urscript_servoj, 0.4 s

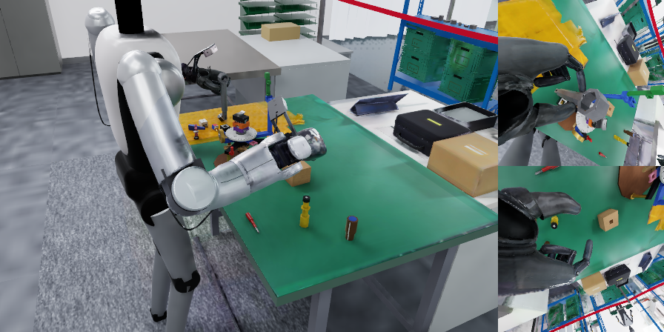R joints -8 -43 2 -99 -1 31 1, 399 -320 245, 13 71 -70, 98 -1 17, 49, tips 79 126 74, 41 142 146, 26 99 68, 2 107 72, -20 113 68. L joints -6 20 -8 -108 16 -20 25, 391 184 256, 12 -95 -29, -99 -9 -10, 21, tips 48 -126 85, 6 -127 145, -8 -97 68, -29 -99 69, -49 -97 67. Camera -161 -1176 768, 38 77 -51, 90 -44 0
servoj([-0.1448, -0.7526, 0.0344, -1.7228, -0.0199, 0.5489, 0.0099]) # right
rq_move(135) # right
set_thumb([0.079, 0.126, 0.074]) # right
set_index([0.041, 0.142, 0.146]) # right
set_middle([0.026, 0.099, 0.068]) # right
set_ring([0.002, 0.107, 0.072]) # right
set_little([-0.020, 0.113, 0.068]) # right
servoj([-0.1102, 0.3481, -0.1380, -1.8797, 0.2752, -0.3421, 0.4390]) # left
rq_move(198) # left
set_thumb([0.048, -0.126, 0.085]) # left
set_index([0.006, -0.127, 0.145]) # left
set_middle([-0.008, -0.097, 0.068]) # left
set_ring([-0.029, -0.099, 0.069]) # left
set_little([-0.049, -0.097, 0.067]) # left

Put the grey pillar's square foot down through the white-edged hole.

rq_move(124) # right
set_thumb([0.079, 0.127, 0.073]) # right
set_index([0.041, 0.141, 0.146]) # right
set_ring([0.002, 0.107, 0.071]) # right
servoj([-0.0982, 0.3362, -0.1913, -1.9035, 0.3346, -0.2600, 0.4657]) # left
rq_move(255) # left
set_index([0.007, -0.127, 0.145]) # left
